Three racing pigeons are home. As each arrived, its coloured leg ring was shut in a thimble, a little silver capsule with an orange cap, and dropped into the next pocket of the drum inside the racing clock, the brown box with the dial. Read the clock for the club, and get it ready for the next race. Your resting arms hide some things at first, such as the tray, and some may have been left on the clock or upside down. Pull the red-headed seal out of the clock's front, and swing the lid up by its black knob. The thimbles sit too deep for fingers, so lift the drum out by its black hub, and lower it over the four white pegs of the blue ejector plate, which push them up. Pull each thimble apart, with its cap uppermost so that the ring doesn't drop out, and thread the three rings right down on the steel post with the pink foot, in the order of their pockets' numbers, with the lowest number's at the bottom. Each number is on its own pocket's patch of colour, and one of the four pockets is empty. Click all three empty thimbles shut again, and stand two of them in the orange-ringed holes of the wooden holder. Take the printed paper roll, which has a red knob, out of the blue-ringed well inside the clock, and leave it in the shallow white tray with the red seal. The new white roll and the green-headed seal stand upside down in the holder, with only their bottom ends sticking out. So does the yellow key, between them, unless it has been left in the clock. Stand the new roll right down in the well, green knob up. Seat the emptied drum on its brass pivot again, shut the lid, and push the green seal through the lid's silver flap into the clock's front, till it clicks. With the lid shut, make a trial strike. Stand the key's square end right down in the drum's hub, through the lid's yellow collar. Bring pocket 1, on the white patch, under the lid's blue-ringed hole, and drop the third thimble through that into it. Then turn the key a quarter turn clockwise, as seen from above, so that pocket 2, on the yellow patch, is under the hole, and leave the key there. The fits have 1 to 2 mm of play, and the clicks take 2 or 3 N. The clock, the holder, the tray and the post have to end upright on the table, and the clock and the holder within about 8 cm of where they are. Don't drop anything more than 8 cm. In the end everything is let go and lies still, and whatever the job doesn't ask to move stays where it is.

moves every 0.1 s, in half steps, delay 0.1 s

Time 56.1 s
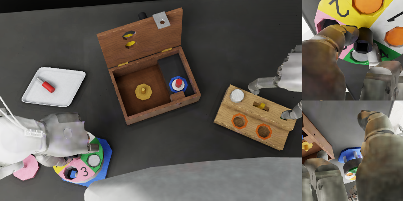C574 R565671300488599488572500431061e622565254 L460695274488599492584515552018e405582237

hold
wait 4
L499506499504496493490
L497514497509490486490
L496510496504492493490
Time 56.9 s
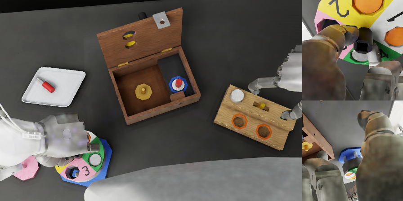C574 R565671300488599488572500431061e622565254 L460696274494600496583507556018e404583236

L497502497
L500504500
L500508500
L501510499
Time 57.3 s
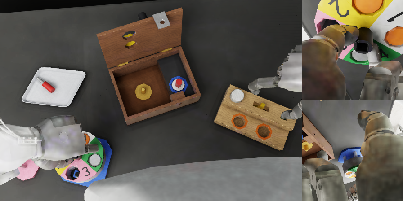C574 R565671300488599488572500431061e622565254 L460697274494600496582507556018e404584236

L499512499e511498517
L499518499e514500520
L501520501
L501522499
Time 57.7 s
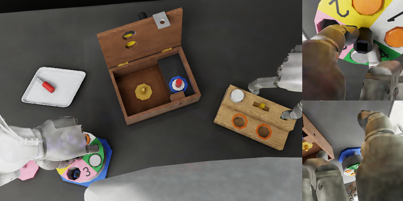C574 R565671300488599488572500431061e622565254 L460701274494600496582507556018e406586239

L501522499
L501522499
L499522499
L499514499500500500514
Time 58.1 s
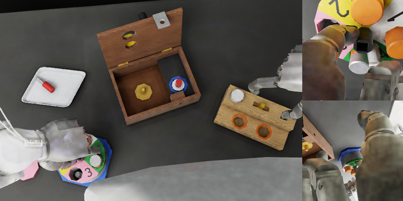C574 R565671300488599488572500431061e622565254 L459705274494600496582507556018e407588241

L501504499500500500511e507496510
L500500500500500500509e507494510
hold
hold
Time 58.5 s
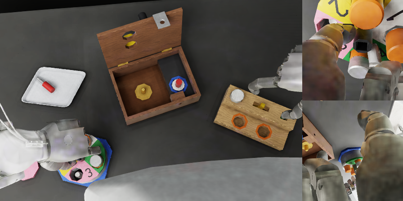C574 R565671300488599488572500431061e622565254 L460706274494600496583507556024e408587242

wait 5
L499486501
L497472503
L497456503
L499442501
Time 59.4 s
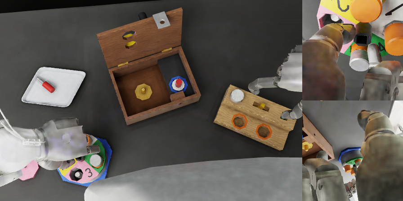C574 R565671300488599488572500431061e622565254 L459698275494600496583507556024e407584239

L499452504500502500500
L500468506500506500500
L501474507501514499500e506478506
L503476511501520496500
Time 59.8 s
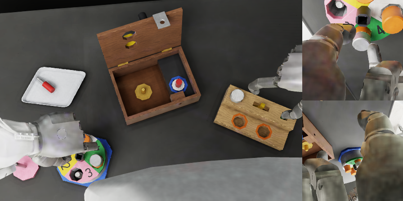C574 R565671300488599488572500431061e622565254 L459692276494600497586507551024e406579238

L505484523501534496508
L508494528501546496508
L511506531503550494510
L511514531503552494507e560508564
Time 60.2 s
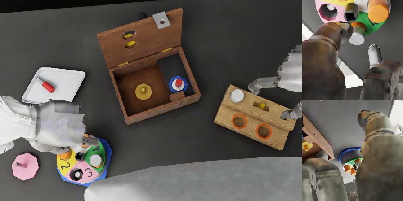C574 R565671300488599488572500431061e622565254 L461690283499600500598501518035e413579246

L507528518500538497500e560512559
L507538510500524497500
L504526501499512499500
L501506499
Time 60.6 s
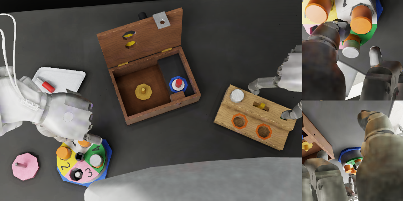C574 R565671300488599488572500431061e622565254 L462696285500600500600500503037e420582253

hold
hold
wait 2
L499514499
L497528500
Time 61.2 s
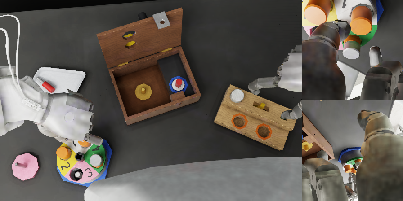C574 R565671300488599488572500431061e622565254 L462698285500600500600500503037e421584254

L499528499503500500500
L499522499
L499524499e521510516
L501526499e525512517
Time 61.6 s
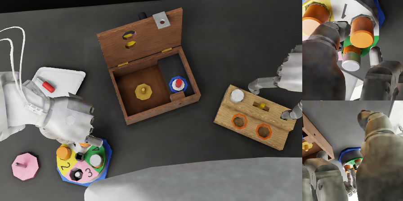C574 R565671300488599488572500431061e622565254 L461703285500600501600500503037e423587255

L503514500
L501504499
L500500500500500500461
L500500500500500500461
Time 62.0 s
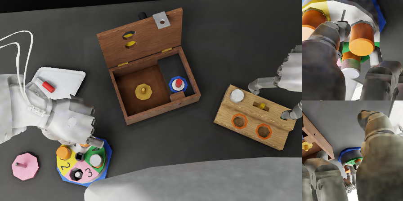C574 R565671300488599488572500431061e622566254 L462704285500600501600500503026e424587256

L500500500500500500477
L500500500500500500477
L500500500500500500477
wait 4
R483498497494506511500 L500482500
R466494494487514521500 L500464500
R453492490481520530500 L500456503
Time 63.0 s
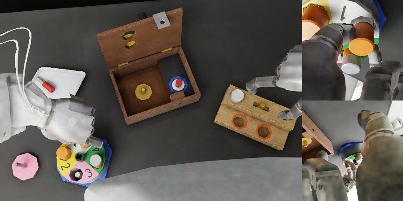C574 R561670300480597484569503427061e622568254 L462700285500600501600500503026e423584256

R441492488480526537500 L499456501
R438492485478528541493 L504450501500498500490
R437490484477528542493 L511444503499496499490
R435492485476528541500 L542446509499486496490e509454497
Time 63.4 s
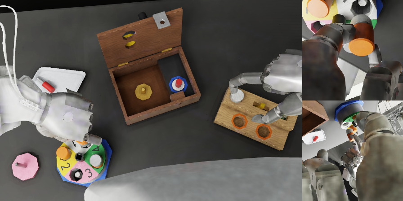C574 R547668297447582477550508414054e624576255 L463689285501600500600499504026e422576254

R435492485476528541500 L571448512497476494490e517458503
R435492482477526539495 L589444514496472493490
R435492482477526539495 L597440514496468493490
R435492482477526539500e499568499 L600438514496466493490
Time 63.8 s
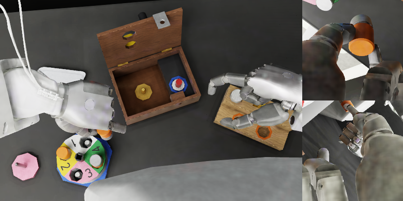C574 R532665295420557479528504404049e624587256 L482677287506600498596495526026e425568254

R438494482477526539500e497574494 L600438514496468490490
R453500484480524531500 L597440511496470490490
R461498485484516524500 L595442511496468493490
R477498494493508513500 L578454511497474494490
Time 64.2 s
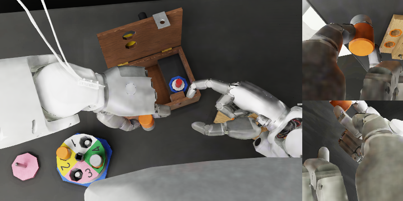C574 R521663292406532488511495401049e623598256 L504664290514599497586490550026e428563254

R494502497e510524482 L559464506497482494490
Re513518479 L531482503499492499490
R506506497 L507498501
L500500500
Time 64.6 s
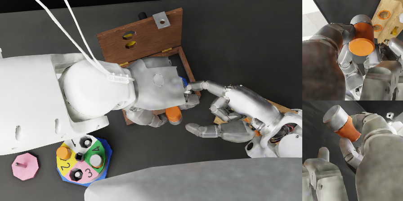C574 R520663292406531488511495401049e623602255 L511659291516599497582489557025e431561255

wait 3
R492508494
R482516490
R469516491
R460514494e484534501
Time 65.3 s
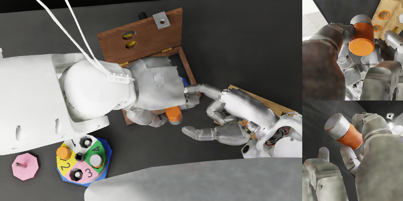C574 R517666290406532488511495401049e622604255 L511659291516599497582489557025e431561255

R477506497e494526494
R499506496
R500500500499500501460
R500500500499500501460
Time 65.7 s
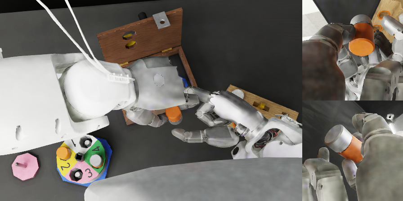C574 R514667290406531488511495401026e620607256 L511659291516599497582489557026e431561255

R500500500500500500477
R499500501500500500477
R499500501500500500477
hold
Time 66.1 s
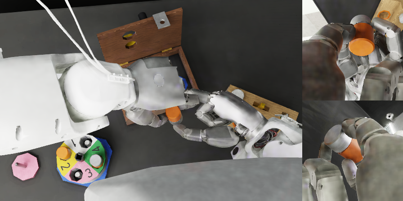C574 R513667290406531488511495401026e620607256 L511659291516599497582489557025e430560254

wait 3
L499492501
L497484503
L494476503
L494472503
L494466503
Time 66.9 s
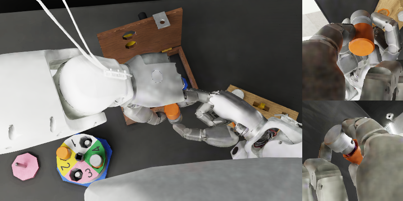C574 R513667290406531488511495401026e620607256 L510654292516599497582489556025e429558252

L493464504
L494480503
L499494499
L501500499
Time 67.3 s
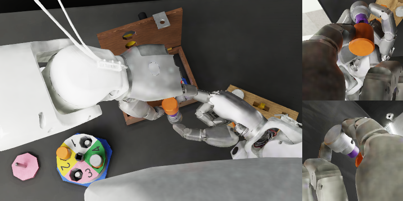C574 R513667290406531488511495401026e620607256 L509650292516599497582489556025e427556250

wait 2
L483498483
L466498466
L443498447
L426502430500498500490
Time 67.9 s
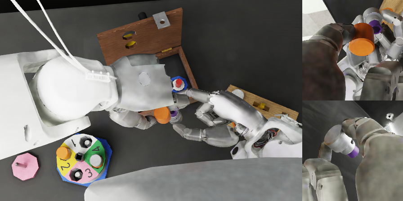C574 R513667290406531488511495401026e620607256 L500650282515599496582490556025e421556245

L443544447500490503490
L465588467503486506490
L483610480500486508490
L496618493498486510490
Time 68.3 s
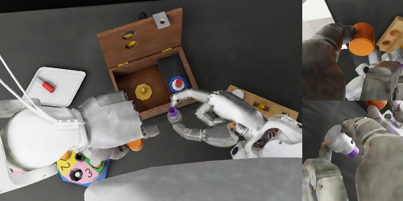C574 R513667290406531488511495401026e620607256 L493669276510599499576493565025e419563246

L501620496500486508490
L503620494500486508490
L501622493498486510490
L501622493498486510490
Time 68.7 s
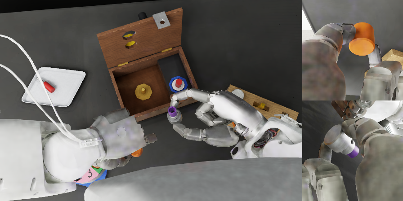C574 R513667290406531488511495401026e620607256 L492696277503600500568498573025e426580256

L503612494500486508490
L503602494500488506490
L503572494499494504490e513568499
L503546494e501546493
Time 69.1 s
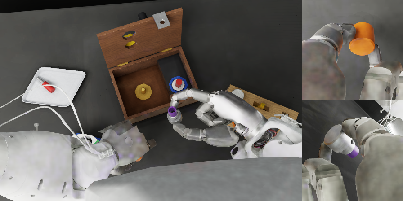C574 R513667290406531488511495401026e620607256 L493713276499600500563500578025e432595260

L497536497
L501530496
L503516497
L501504499
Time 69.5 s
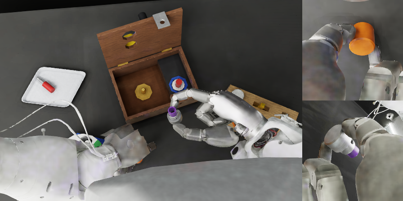C574 R513667290406531488511495401026e620607256 L493719276499600500562501578025e433601259

L501500499500500500515
L501500499500498500515
L500500500500500500512
hold
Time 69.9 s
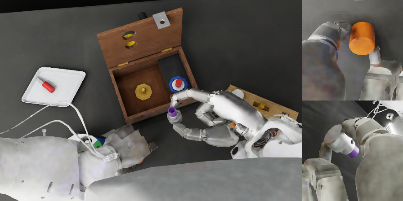C574 R513667290406531488511495401026e620607256 L493719276499600500562501578035e433601259

hold
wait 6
L500486500
L500472500
L499460501
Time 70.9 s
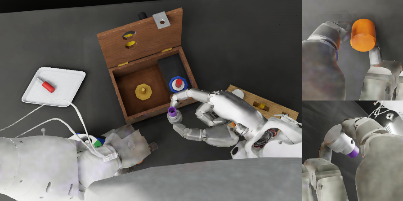C574 R513667290406531488511495401026e620607256 L493716276499600500563501578035e431598259

L499454501
L497452503500500497500e468470487
L497450503499502496500e463470483
L496418501494510491500
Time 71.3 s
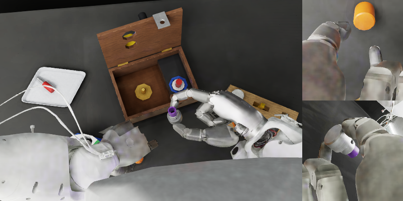C574 R513667290406531488511495401026e620607256 L493706276501600499564500577035e425589256

L499386501492516486500
L499376507492516483500
L497374506493514482500
L497374506493514482495
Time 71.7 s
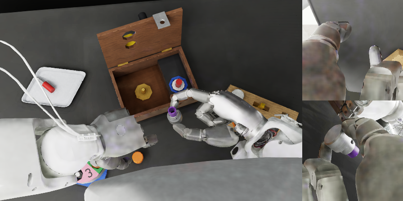C574 R513667290406531488511495401026e620607256 L493676275514599490574496567035e416573247

L499376504492516483495
L513384516493516484500
L527390530493514484500
L553438554496508490500
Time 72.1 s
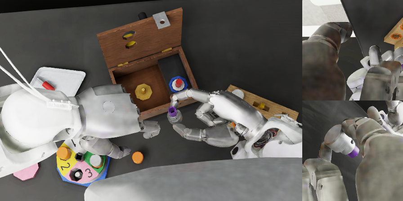C574 R513667290406531488511495401026e620607256 L496654279523596483580491559032e414565243

L576484574
L566504556
L549508539
L524506519
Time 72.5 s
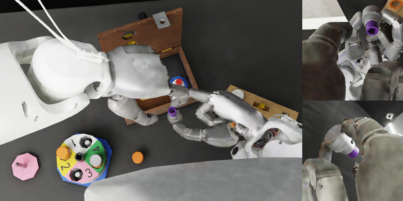C574 R513667290406531488511495401026e620607256 L509652292525595483580490559032e422565250

L506502500
hold
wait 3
L504516499
L507530496499500501500
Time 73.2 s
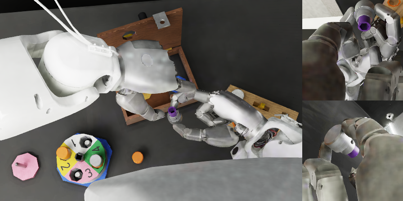C574 R513667290406531488511495401026e620607256 L510654292525595483580490559032e424566253

L509534492
L510532493
L506518497
L501506499
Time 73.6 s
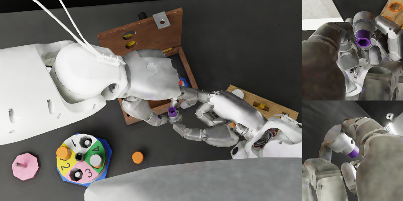C574 R513667290406531488511495401026e620607256 L512660291524595482581491559032e426569255

L500500500500502500469
L500500500500502500469
L500502500500500500490
L501500499500500500490
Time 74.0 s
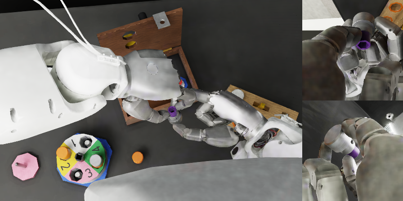C574 R513667290406531488511495401026e620607256 L512660291524595482581491558012e426569254

L501500499500500500490
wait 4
L494484503
L487466507
L462488498500496503490
L439514489503494506490
L413534482504492507490
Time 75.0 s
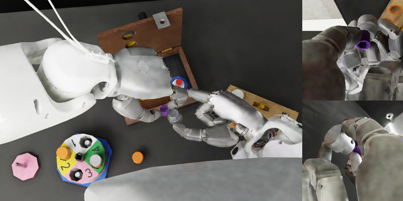C574 R513667290406531488511495401026e620607256 L501659289521596483579493560012e419567249

L394548475506488509490
L387552473506488509490
L389550475506488509490
L390550473504488510490
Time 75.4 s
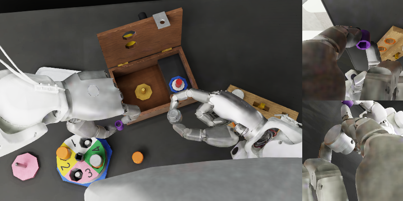C574 R513667290406531488511495401026e620607256 L480669284516598488575496566012e410569240

L389550472504488510490
L387552473506488509490
L389552475506488509490
L389552472506488509490
